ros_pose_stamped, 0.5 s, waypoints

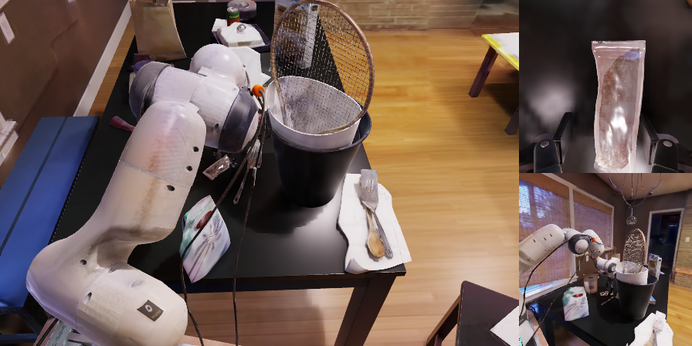R 656 12 11, -17 9 -98, 50 87 0, 61. Camera -227 -269 903, 69 13 -71, 19 -98 0
pose: {position: {x: 0.6562, y: 0.0118, z: 0.0106}, orientation: {x: -0.255, y: -0.962, z: -0.023, w: 0.094}}
gripper: {position: 0.0609}

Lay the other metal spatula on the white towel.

pose: {position: {x: 0.6493, y: 0.0010, z: 0.0948}, orientation: {x: -0.206, y: -0.976, z: 0.024, w: 0.071}}
gripper: {position: 0.0601}
